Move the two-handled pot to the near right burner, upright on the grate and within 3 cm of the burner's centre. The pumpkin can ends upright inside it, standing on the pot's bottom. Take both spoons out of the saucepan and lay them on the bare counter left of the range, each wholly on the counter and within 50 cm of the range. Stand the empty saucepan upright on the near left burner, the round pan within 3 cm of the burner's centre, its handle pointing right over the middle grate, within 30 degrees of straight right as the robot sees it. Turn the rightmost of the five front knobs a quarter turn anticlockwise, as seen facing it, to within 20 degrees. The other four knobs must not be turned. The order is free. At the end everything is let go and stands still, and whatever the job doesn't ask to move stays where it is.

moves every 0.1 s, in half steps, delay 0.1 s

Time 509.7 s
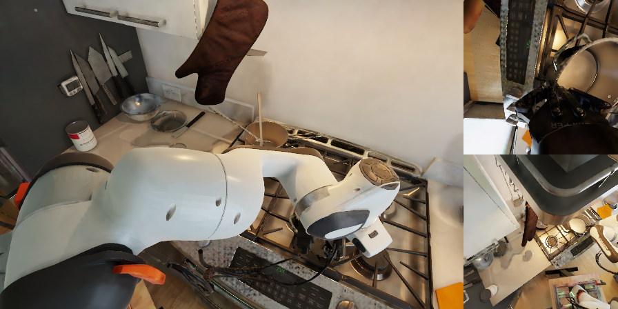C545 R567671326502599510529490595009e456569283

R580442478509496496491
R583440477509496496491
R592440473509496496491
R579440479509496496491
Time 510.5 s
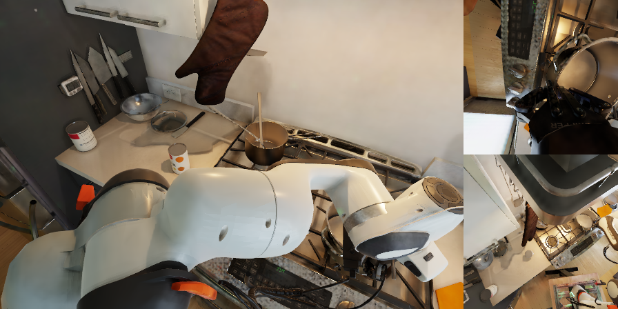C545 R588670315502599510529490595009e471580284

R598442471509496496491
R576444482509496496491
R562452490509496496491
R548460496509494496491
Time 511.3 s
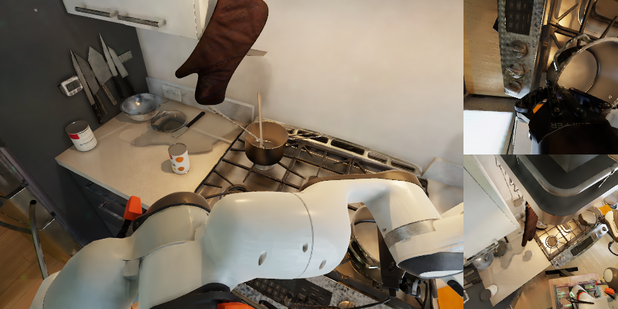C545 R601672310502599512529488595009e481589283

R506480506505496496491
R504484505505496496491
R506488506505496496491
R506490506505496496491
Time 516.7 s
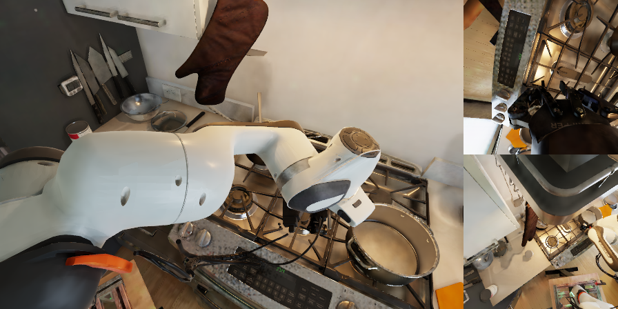C545 R550658344502599517513483598043e443563281

R450494541497482485505
R445494547495478484500
R457492541495480484500
R454492543497478485500
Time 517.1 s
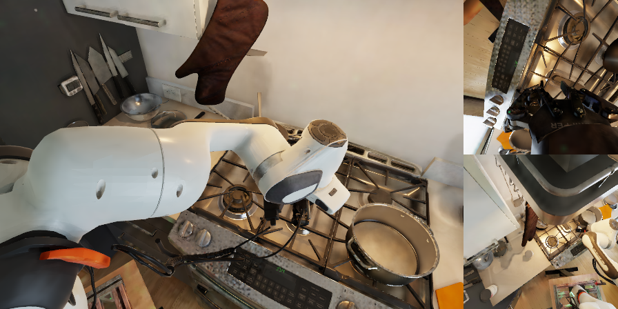C545 R540659350503599517504483598049e437562280

R453490545498476483500
R446492550498474483500
R459490542498478483500
R456490544498478483509
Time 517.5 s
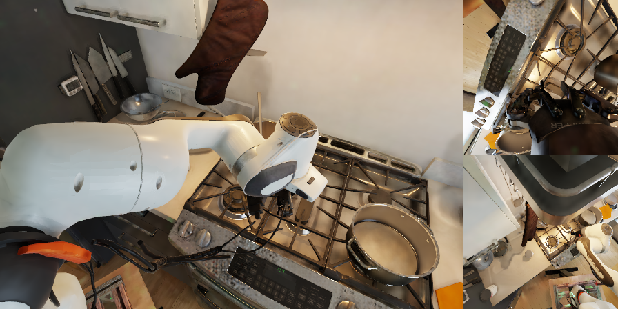C545 R529659358505598518490483598049e431560279

R454488548498476483509
R447488556498474483507
R459488546500478484500
R457488550500476484504
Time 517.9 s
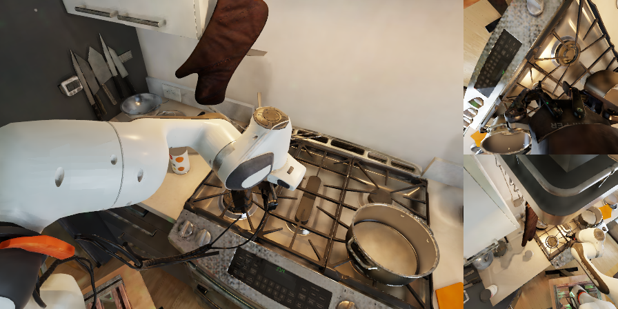C545 R518660365507598518478484596057e427560278

R454488550501476482500
R448488558501472482505
R459486551500478484500
R458486552500476484505
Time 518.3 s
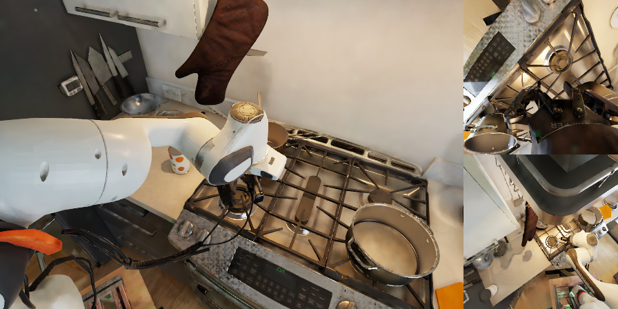C545 R509660371508598519466485593062e424559277

R457486554500476484505
R449486561502472483500
R460486553501478485500
R456486556501476485500
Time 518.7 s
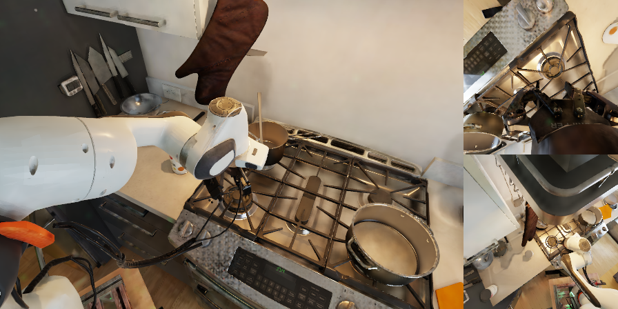C545 R500661377509598520456486589067e421559276

R454484559502474483500
R446484566502472483500
R458484557501478485500
R454484559503478486509
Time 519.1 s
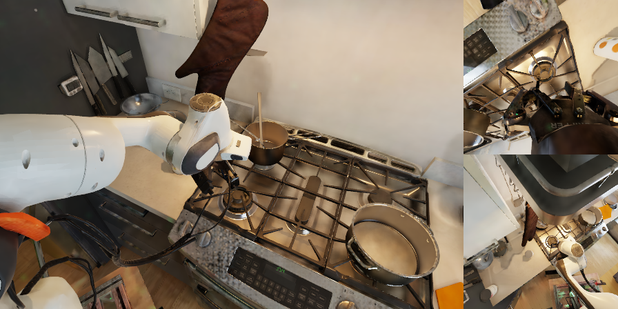C545 R489661384511597521444488582068e419559276

R452484563504476484509
R444484570504472484507
R456484560503476486500
R452484563503476486504
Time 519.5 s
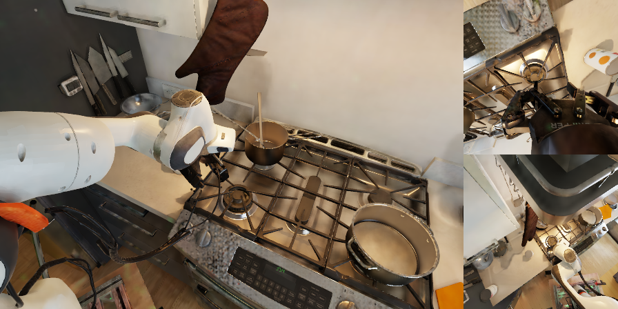C545 R480661391512597523435490575076e418559277

R452484567503474486500
R444486574504472484505
R454486568505476487500
R451490574505476487505
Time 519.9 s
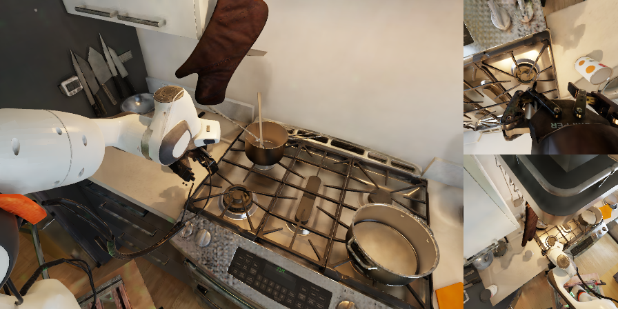C545 R470661397514596525426494566080e417559277

R451492578504476488505
R442494587504474488500
R453492582505478491500
R454492589505480491500
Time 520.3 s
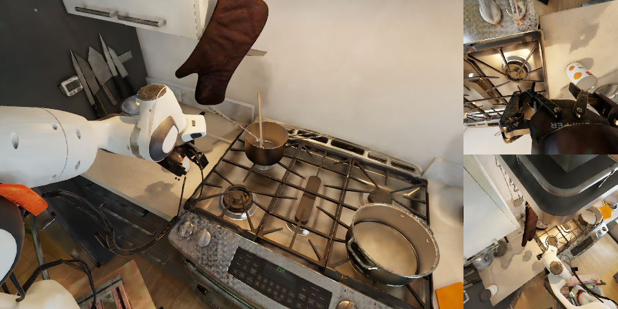C545 R461662402515596526418497557085e417559279

R454496598505482491500
R448498608507482492500
R457498600507486495500
R462502600506490497500
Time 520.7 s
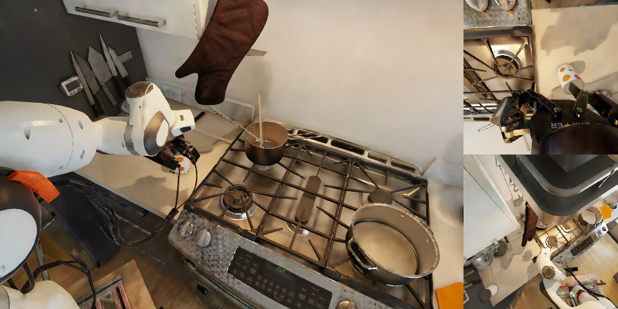C545 R453664410516595527413500549085e420560284

R471502596505494498500
R474502595505496498500
R475502591507498499500
R479500584507498499500
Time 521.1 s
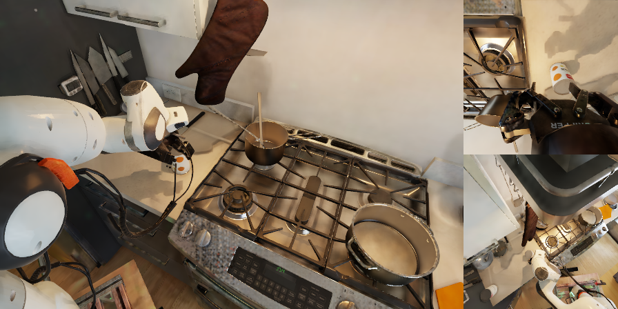C545 R448666417516595527411501546085e423561289

R484496576507500499500
R490492569507500499500
R492492566507502499500
R493492564507502499500
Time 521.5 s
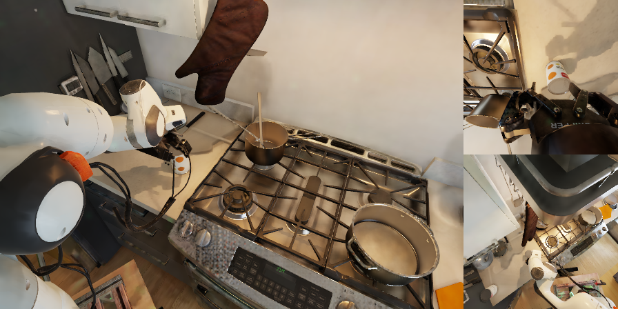C545 R446668420515595527411501546085e425562292

R492492561507502499500
R492492561507502499500
R494492558507502499500
R496490554506502501500
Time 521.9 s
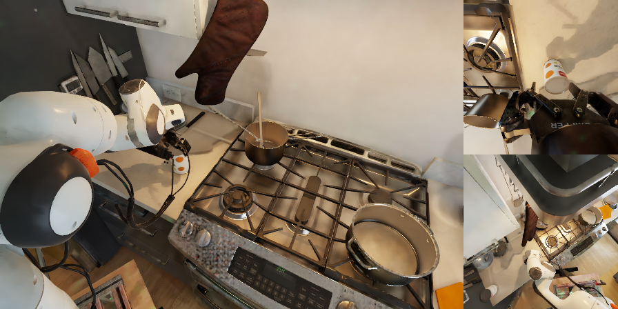C545 R445669423515595528411501546085e426563294

R498488549
R500486546
R501486544
R500486541
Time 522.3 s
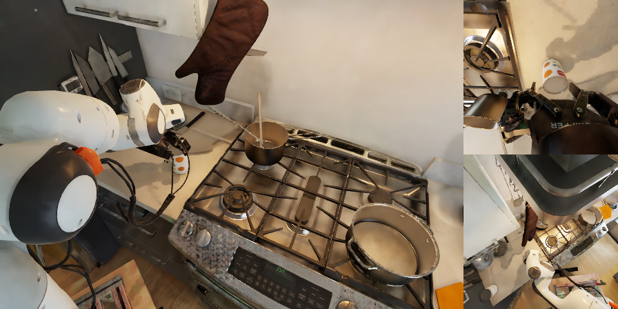C545 R445669424515595528411500546085e427564296

R501488537
R501490528
R501494519
R501496507
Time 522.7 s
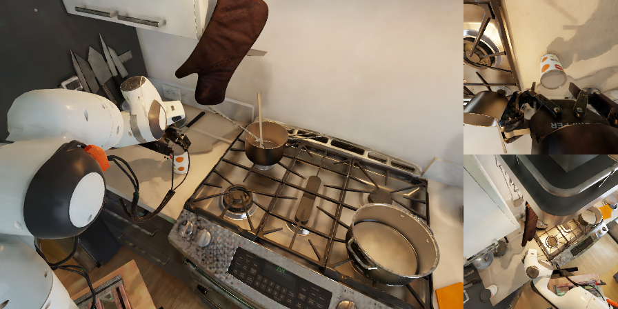C545 R445667429515594530412499547085e428564298

hold
R500498496
R501498494
R501498494
R501498494
R501498494
R501498494
R501498494
R501498494
R501498494
R501498494
R501498494
R501500494
R500500496
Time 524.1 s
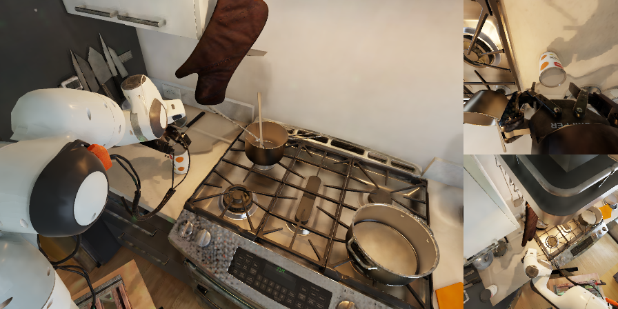C545 R445667429515594530412499547085e429565298

R500502496
R500502496
hold
hold
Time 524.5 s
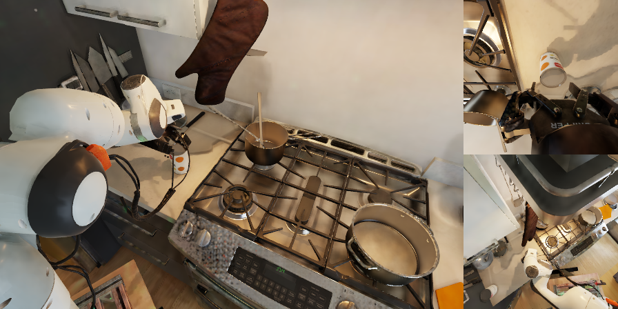C545 R445667429515594530412500547085e428565298

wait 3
R497504505
R493510508
R492514511
R492514511
R492518514
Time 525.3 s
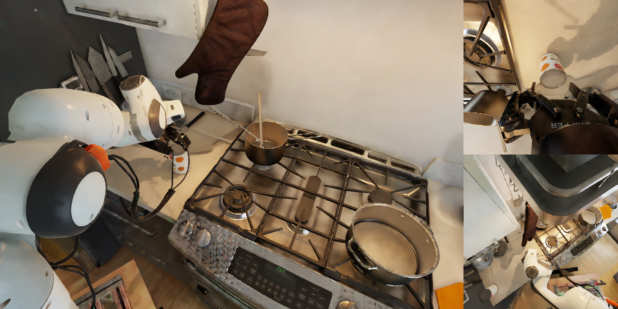C545 R444668428516594530412500547085e428565298

R492522514
R494524515
R495526518
R495528518
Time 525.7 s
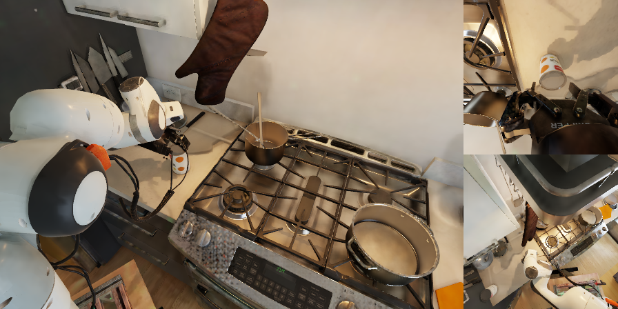C545 R444669428516594529412501547085e429565298

R495526518
R496528520
R496528520
R496526520
